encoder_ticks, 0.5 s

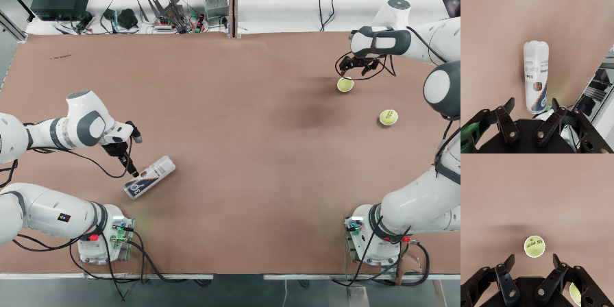R joints 0 27 -1 -107 1 134 -1, 640 -530 105, 0 0 -100, 2 -100 0, 86. L joints -18 -22 0 -170 -22 128 50, 190 407 106, -39 -18 -90, -70 -59 41, 86. Camera -100 7 1037, 36 2 -93, 0 -100 -2
2052,2357,2032,834,2055,3568,2040,86,1847,1803,2043,112,1803,3509,2620,86

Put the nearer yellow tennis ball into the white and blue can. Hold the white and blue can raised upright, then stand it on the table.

2051,2450,2034,848,2057,3646,2040,86,1755,1972,2017,73,1636,3704,2705,86
